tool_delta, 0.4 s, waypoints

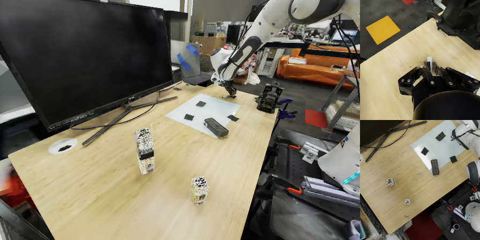R 393 409 949, 55 82 15, 26 1 -97, 25. Camera 424, 3 56 83, 100 -5 0

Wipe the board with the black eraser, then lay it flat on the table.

R500504483500501500522
